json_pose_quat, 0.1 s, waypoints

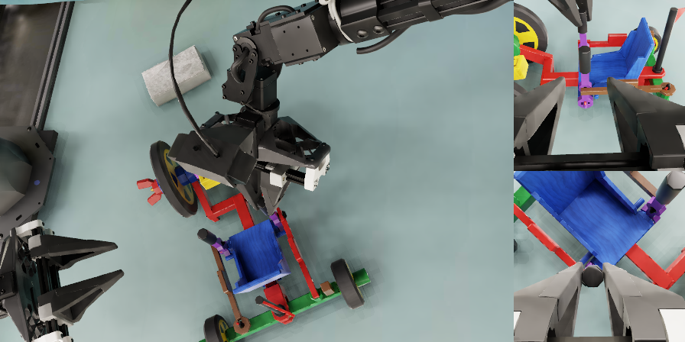R -60 -30 122, -54 15 -83, 32 95 -3, 13. L -155 141 168, 44 -86 -25, -89 -45 1, 29. Camera -244 -205 707, 34 29 -89, 10 -96 -27
{"right": {"position": [-0.060, -0.030, 0.122], "rotation": [0.290, -0.161, -0.943, -0.032], "gripper": 0.013}, "left": {"position": [-0.155, 0.141, 0.168], "rotation": [0.324, 0.675, -0.410, 0.521], "gripper": 0.029}}

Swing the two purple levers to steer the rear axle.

{"right": {"position": [-0.057, -0.027, 0.119], "rotation": [0.298, -0.162, -0.940, -0.025], "gripper": 0.000}, "left": {"position": [-0.155, 0.142, 0.167], "rotation": [0.324, 0.673, -0.411, 0.523], "gripper": 0.030}}
